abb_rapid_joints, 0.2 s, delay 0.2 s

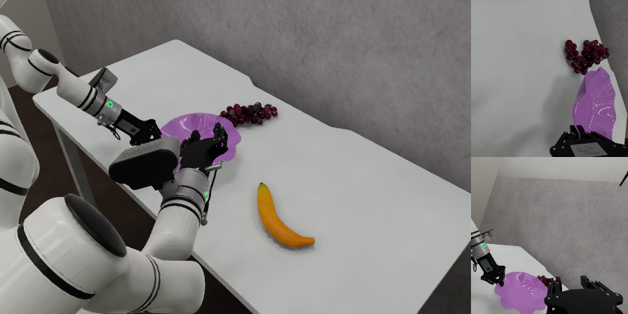R joints 5 63 20 89 -135 -56 -17, 339 -204 284, 72 68 -11, 66 -63 42, 40. L joints -33 -93 162 95 -174 43 19, 377 61 67, 59 -37 -72, 55 -46 69, 5. Camera 16 -672 737, 47 57 -67, 77 -64 0
T_ROB_R: MoveAbsJ [5.2,62.8,19.8,88.5,-135.3,-56.3,-16.8], vmax, fine, tool0;
T_ROB_R: g_MoveTo 39.6;
T_ROB_L: MoveAbsJ [-32.8,-92.9,161.8,95.5,-173.6,42.9,18.9], vmax, fine, tool0;
T_ROB_L: g_MoveTo 5.1;

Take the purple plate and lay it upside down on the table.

T_ROB_R: g_MoveTo 38.3;
T_ROB_L: MoveAbsJ [-31.1,-89.8,163.0,105.4,-163.8,49.6,29.3], vmax, fine, tool0;
T_ROB_L: g_MoveTo 0.0;
